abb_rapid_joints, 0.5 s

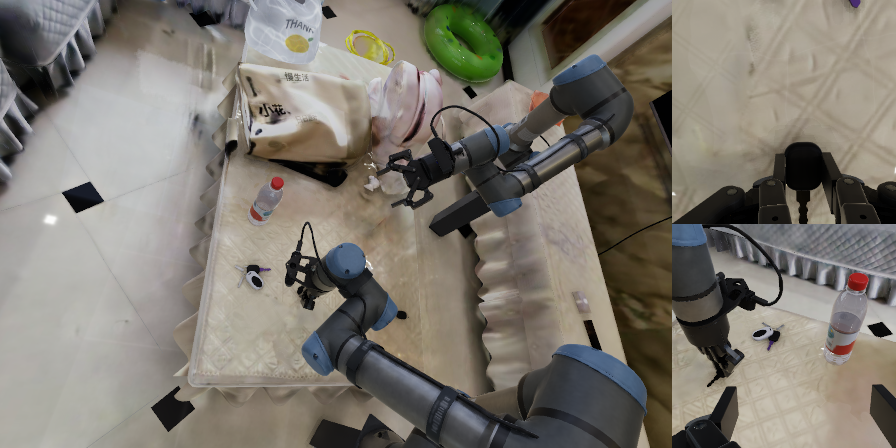R joints -21 -115 -95 -6 81 5, 449 102 294, 43 70 -57, 85 -53 0, 87. L joints -101 -104 -124 -43 90 -34, 429 345 31, -1 -1 -100, 38 -93 0, 26. Camera 542 692 957, -6 -53 -84, -77 -52 38
T_ROB_R: MoveAbsJ [-21.5,-114.6,-95.0,-5.6,81.4,5.3], vmax, fine, tool0;
T_ROB_R: g_MoveTo 87.2;
T_ROB_L: MoveAbsJ [-101.5,-104.1,-123.6,-42.5,90.0,-34.5], vmax, fine, tool0;
T_ROB_L: g_MoveTo 26.0;

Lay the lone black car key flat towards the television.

T_ROB_R: g_MoveTo 87.6;
T_ROB_L: MoveAbsJ [-113.0,-93.4,-127.5,-49.1,90.0,-47.2], vmax, fine, tool0;
T_ROB_L: g_MoveTo 0.1;
